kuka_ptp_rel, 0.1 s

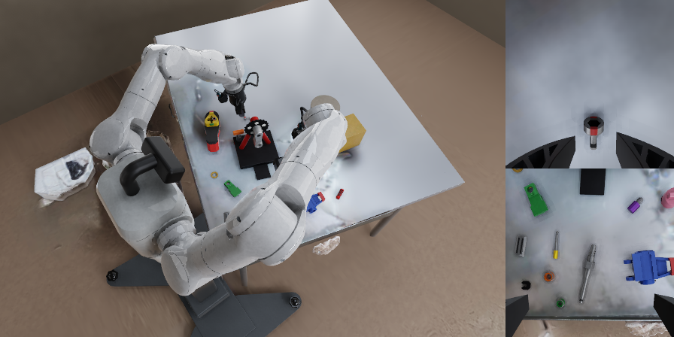R joints 64 -70 -65 -93 90 38 65, 391 -122 334, -5 21 -98, 94 -32 -12, 89. L joints -22 -61 80 -64 67 -29 30, 525 357 52, 15 -8 -99, 49 87 0, 38. Camera -6 -449 1199, 30 41 -86, 81 -59 0

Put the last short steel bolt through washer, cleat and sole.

L: PTP_REL {A1 0.58, A2 -0.11, A3 -0.15, A4 0.33, A5 -0.14, A6 0.19, A7 -0.14}
L: GRIP(39.0)
